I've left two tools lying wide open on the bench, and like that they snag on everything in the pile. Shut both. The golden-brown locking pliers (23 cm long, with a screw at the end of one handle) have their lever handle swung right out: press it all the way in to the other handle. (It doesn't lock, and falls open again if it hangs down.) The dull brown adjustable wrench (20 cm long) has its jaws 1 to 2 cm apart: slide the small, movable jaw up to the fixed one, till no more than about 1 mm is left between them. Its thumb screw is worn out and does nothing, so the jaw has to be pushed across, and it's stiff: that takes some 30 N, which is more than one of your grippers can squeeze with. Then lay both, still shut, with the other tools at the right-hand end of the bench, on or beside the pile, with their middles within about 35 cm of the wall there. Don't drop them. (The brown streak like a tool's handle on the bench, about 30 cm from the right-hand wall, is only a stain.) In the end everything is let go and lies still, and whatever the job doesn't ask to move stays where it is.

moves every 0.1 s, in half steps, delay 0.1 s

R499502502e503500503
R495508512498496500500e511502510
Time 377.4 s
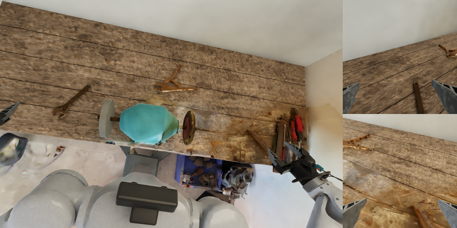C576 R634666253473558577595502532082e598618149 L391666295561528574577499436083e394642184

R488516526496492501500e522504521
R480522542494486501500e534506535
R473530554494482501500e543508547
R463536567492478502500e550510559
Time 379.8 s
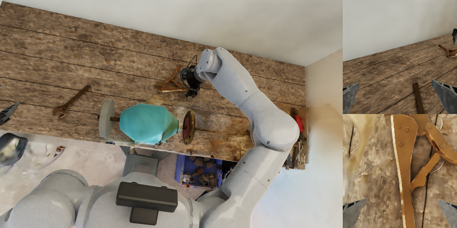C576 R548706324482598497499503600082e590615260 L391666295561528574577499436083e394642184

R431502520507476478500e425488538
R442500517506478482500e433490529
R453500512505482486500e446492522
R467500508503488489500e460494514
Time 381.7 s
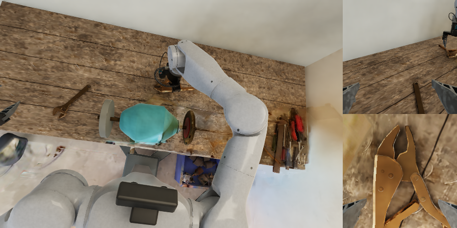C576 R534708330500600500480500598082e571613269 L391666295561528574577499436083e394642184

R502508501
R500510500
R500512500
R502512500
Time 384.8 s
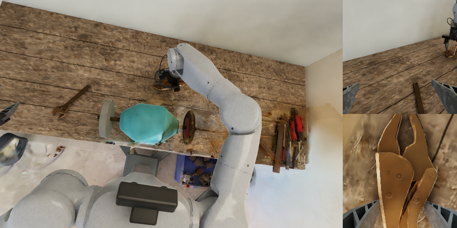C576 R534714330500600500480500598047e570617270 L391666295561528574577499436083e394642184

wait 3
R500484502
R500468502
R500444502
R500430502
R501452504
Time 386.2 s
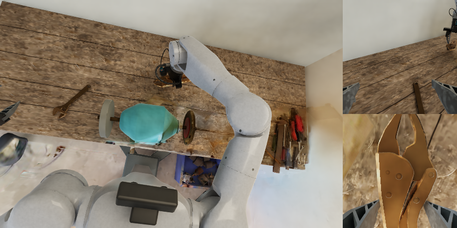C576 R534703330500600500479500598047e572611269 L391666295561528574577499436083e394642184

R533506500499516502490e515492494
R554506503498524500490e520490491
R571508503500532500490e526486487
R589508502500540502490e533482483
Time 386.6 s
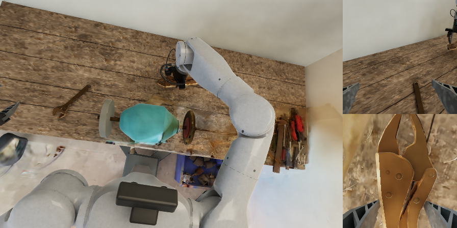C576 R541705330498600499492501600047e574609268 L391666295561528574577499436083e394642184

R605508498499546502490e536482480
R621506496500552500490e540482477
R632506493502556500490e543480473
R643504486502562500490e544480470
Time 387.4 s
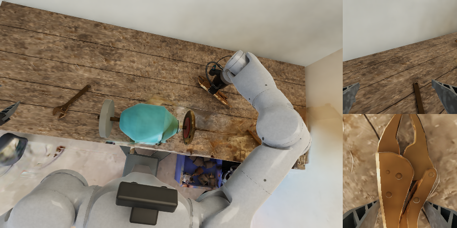C576 R589708324495600501567502574046e590602257 L391666295561528574577499436083e394642184

R661500434499572496490e543486458
R654498425499570496490e541488457
R646498417499568496490e539488457
R632500412499566496490e535490458
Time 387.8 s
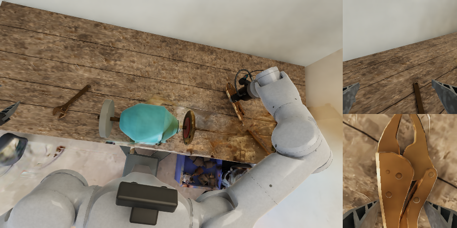C576 R619708310498600503595501531046e598599249 L391666295561528574577499436083e394642184

R617500408497560497490e531492459
R598502409496554499490e527496462
R582502415498548499490e524496465
R569502424498542499490e519498470
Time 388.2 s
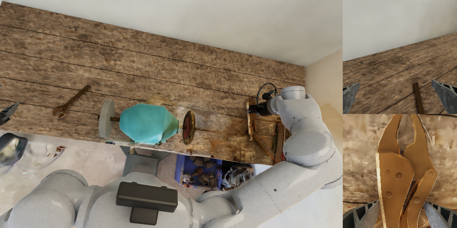C576 R641709293499600501599501490046e604598242 L391666295561528574577499436083e394642184

R552502437498532500490e515500478
R538502453498524499490e510500483
R524500473498514499490e508500490
R508500490e503500495
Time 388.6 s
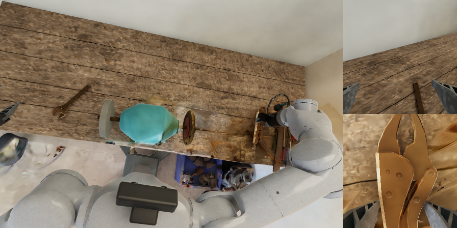C576 R650709282500600500595500469046e607598237 L391666295561528574577499436083e394642184

R503500497
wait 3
R502504500
R502508500
R502510500
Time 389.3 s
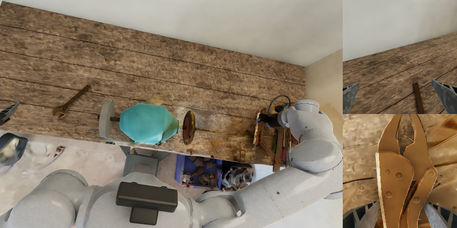C576 R651710281500600499595500468046e607598237 L391666295561528574577499436083e394642184

R502510500
R502510500
R500512500e490502517
R500510500e488502518
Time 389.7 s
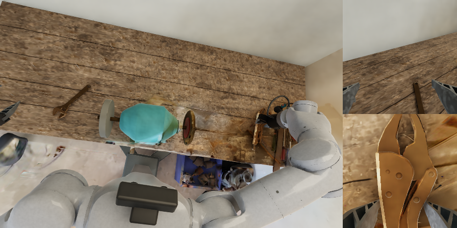C576 R651711281499600500595501468046e607599238 L391666295561528574577499436083e394642184

R501508498
R502508501
R500510502
R499508502
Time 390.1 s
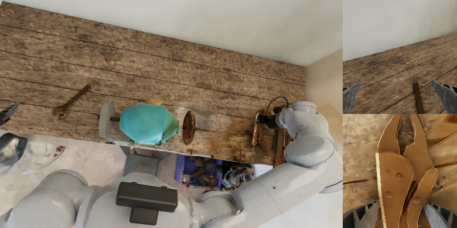C576 R651713280500600499595500468046e606600240 L391666295561528574577499436083e394642184

R498504500
R500502502
hold
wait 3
R500500500500500500515
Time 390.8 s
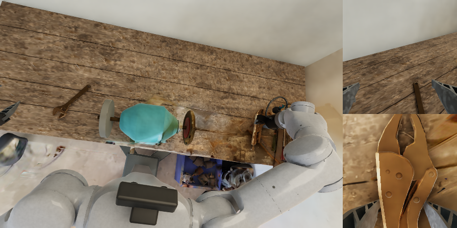C576 R651714281500600499595500468046e606601240 L391666295561528574577499436083e394642184

R500500500500500500515
R500500500500500500513
hold
hold
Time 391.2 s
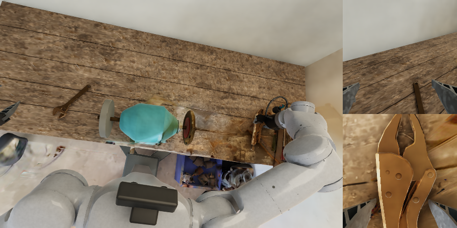C576 R651714281500600499595500468059e606601240 L391666295561528574577499436083e394642184

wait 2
R500480500
R500460500
R500428502501500498523
R500408502502500500523
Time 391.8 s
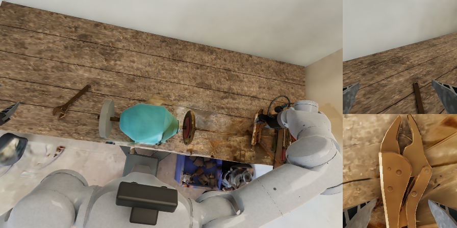C576 R651709280500600499595500468064e605597239 L391666295561528574577499436083e394642184

R501434504502500500513
R501474504e487484505
Re490496511
hold
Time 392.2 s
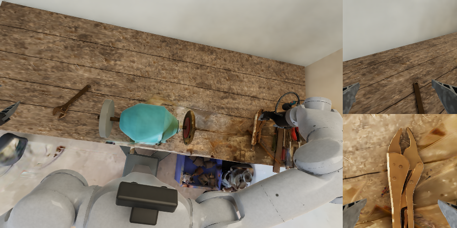C576 R651699281500600501595500468081e603591237 L391666295561528574577499436083e394642184

R500502498
R500504498
hold
hold
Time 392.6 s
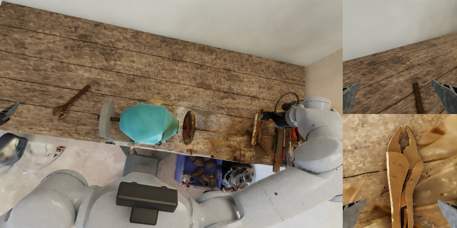C576 R651699281500600500595500468081e603590238 L391666295561528574577499436083e394642184

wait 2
L508510506496500501500e499500502
L531534523484500502500e494498510
L563568538469502508500e487494520
L591596541459504517500e483492529
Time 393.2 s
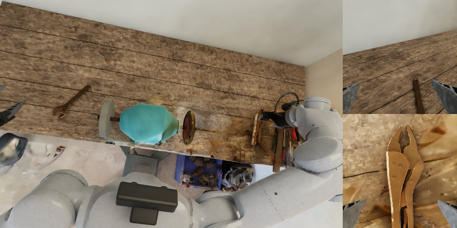C576 R651699281500600500595500468081e603591238 L394672298560535572578495438083e393642185

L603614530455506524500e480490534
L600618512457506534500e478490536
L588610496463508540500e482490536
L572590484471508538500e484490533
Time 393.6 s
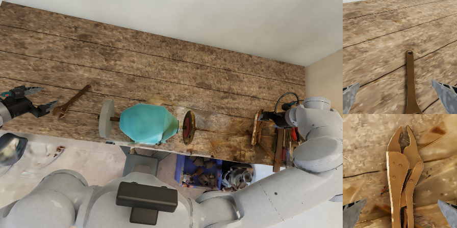C576 R651699281500600500595500468081e603591238 L411695303549567556579492440083e390640191

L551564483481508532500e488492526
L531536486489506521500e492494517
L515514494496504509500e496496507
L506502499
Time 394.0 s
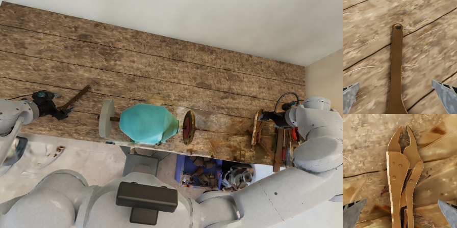C576 R651699281500600500595500468081e603591238 L419706300536582545578500437083e387639196

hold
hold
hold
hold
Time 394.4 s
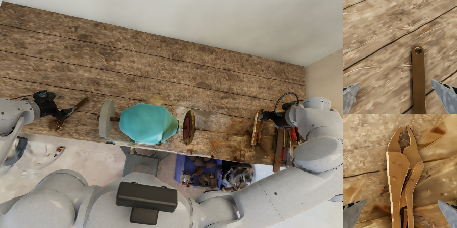C576 R651699281500600500595500468081e603591238 L419707300536582545578500437083e387639196

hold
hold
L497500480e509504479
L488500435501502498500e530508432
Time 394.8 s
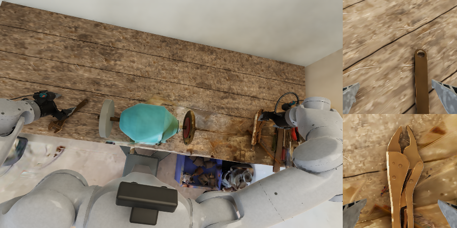C576 R651699281500600500595500468081e603591238 L419707300536582545577501437083e388639194

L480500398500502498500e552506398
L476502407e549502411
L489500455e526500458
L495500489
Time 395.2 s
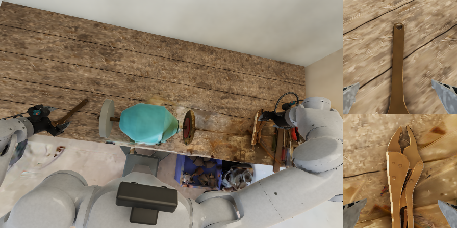C576 R651699281500600500595500468081e603591238 L416707284537582544576500435083e395639181

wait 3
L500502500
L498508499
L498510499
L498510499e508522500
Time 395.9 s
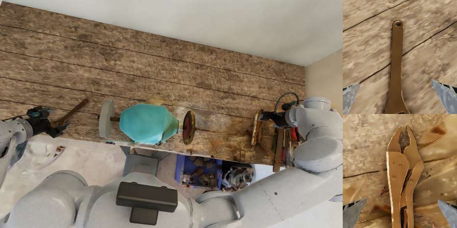C576 R651699281500600500595500468081e603591238 L416707283537582544576500435083e396640179

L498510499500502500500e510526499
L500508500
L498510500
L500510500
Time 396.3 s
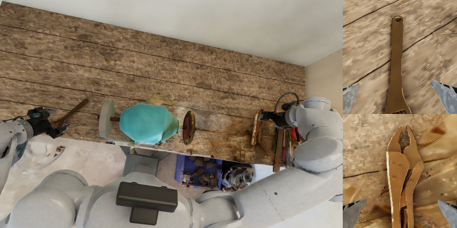C576 R651699281500600500595500468081e603591238 L416709283537582544576500435083e397643179

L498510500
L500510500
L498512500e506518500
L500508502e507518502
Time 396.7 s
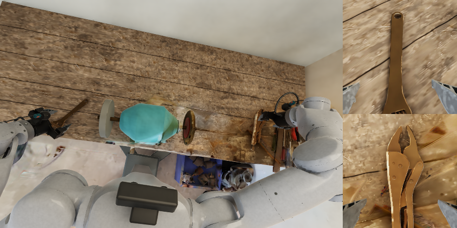C576 R651699281500600500595500468081e603591238 L415711283537582544576500435083e398643179

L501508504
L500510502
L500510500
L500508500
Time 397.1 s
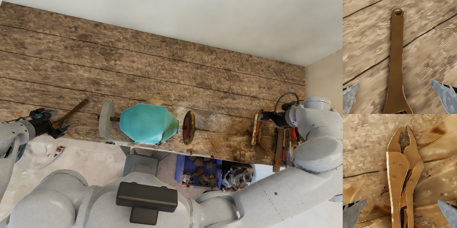C576 R651699281500600500595500468081e603591238 L416713283538582544576500435083e398645179

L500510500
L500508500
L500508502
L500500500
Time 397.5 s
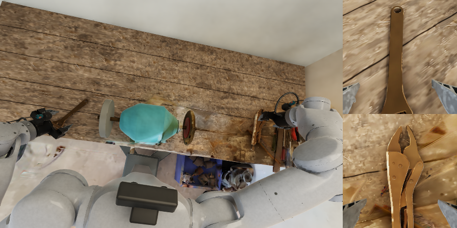C576 R651699281500600500595500468081e603591238 L416714283538582544576500435083e398646179

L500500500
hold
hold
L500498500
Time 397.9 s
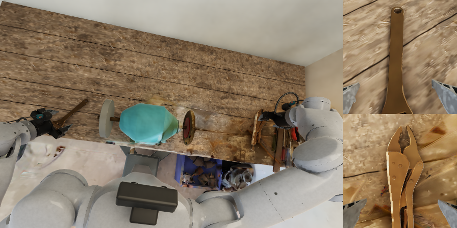C576 R651699281500600500595500468081e603591238 L416714283538582544576500435083e398646179

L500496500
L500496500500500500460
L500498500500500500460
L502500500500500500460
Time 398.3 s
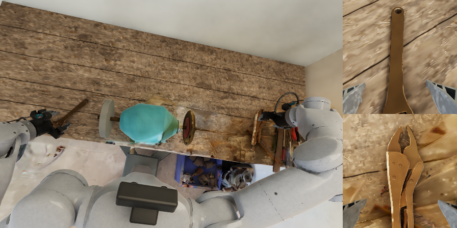C576 R651699281500600500595500468081e603591238 L416714283537582544576500435060e398646179

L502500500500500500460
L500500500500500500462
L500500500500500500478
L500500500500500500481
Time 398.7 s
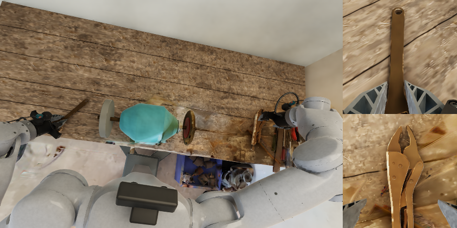C576 R651699281500600500595500468081e603591238 L416713283537582544576500435019e398645179

L500500500500500500481
L500500500500500500481
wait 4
L500484500
L500468500
L500444502
L500432502
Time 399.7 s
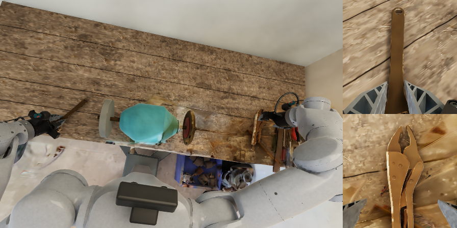C576 R651699281500600500595500468081e603591238 L416709283537582543576500435019e398645179

L499454504
L499482504
L502498500
hold
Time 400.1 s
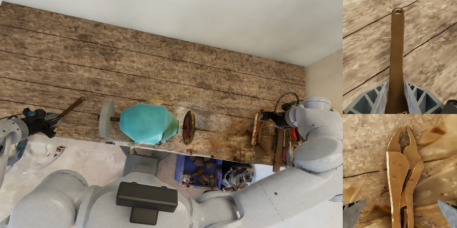C576 R651699281500600500595500468081e603591238 L416703283537582544576500435019e398643178

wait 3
L500498502e497500503
L503500505500504498490e492496508
L505500513500508498490e484492519
L507502519498510499490e476488529
L512504522498512499490e471484538
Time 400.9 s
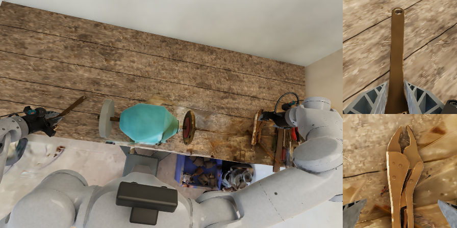C576 R651699281500600500595500468081e603591238 L417702285540581543574499432019e396642181

L515504527498514499490e467478548
L519506532495516497490e462474559
L522506536493518498490e461472572
L525506541494520500490e463468580
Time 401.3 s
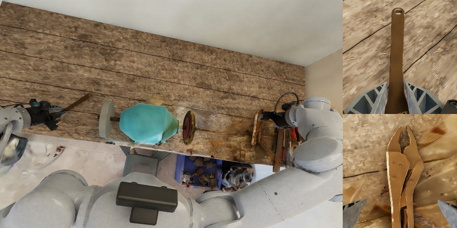C576 R651699281500600500595500468081e603591238 L420702290546581536566496425019e389638191

L530506546496522499490e465466589
L533508549494522500490e471462598
L538508550492522500490e478460607
L545508555492522500490e486460615
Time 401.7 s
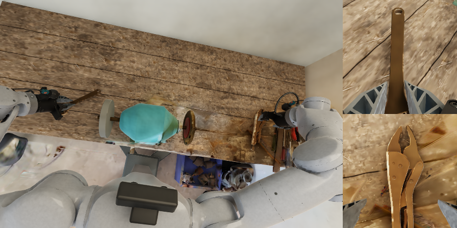C576 R651699281500600500595500468081e603591238 L427703299552581526554492416019e383631209

L550508557494522501490e498458620
L554508558495524503490e509458624
L563510560495524503490e522460626
L572510562495522503490e535464627
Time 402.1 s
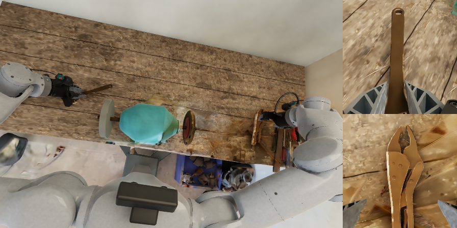C576 R651699281500600500595500468081e603591238 L438704311556582514541488409019e383623233

L577510561497522505490e549462626
L582506564499522504490e562464620
L592506561499522504490e573470616
L599510557501520506490e584474609
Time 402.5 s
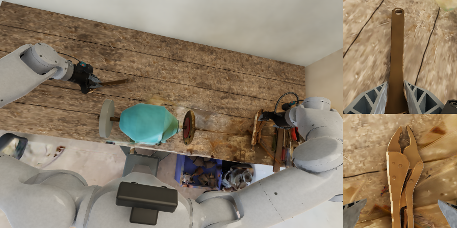C576 R651699281500600500595500468081e603591238 L455705323556583504527486405019e393616257

L608510551503520505490e593476598
L612508544503520505490e599480588
L617508538505520505490e604486577
L622506533507520502490e608490565
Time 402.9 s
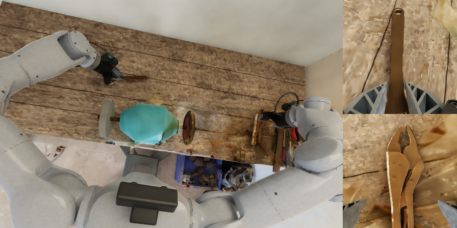C576 R651699281500600500595500468081e603591238 L477706332555584498514488402019e411612275

L624506526506520500490e609494555
L623504520506520500490e608496545
L621504512508518500490e603498533
L616502503508516500490e595500523
